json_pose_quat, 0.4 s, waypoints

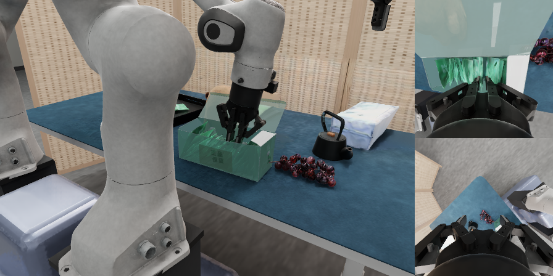R 305 -560 364, -1 1 -100, -73 69 1, 85. L 317 -252 81, -1 20 -98, 2 -98 -20, 15. Camera -301 -589 392, 76 52 -40, 56 -83 0
{"right": {"position": [0.305, -0.560, 0.364], "rotation": [0.001, 0.397, -0.918, -0.005], "gripper": 0.085}, "left": {"position": [0.317, -0.252, 0.081], "rotation": [0.100, -0.995, -0.009, 0.003], "gripper": 0.015}}

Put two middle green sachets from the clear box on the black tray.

{"right": {"rotation": [0.003, 0.396, -0.918, -0.004]}, "left": {"position": [0.316, -0.251, 0.078], "rotation": [0.106, -0.994, -0.014, 0.000], "gripper": 0.000}}
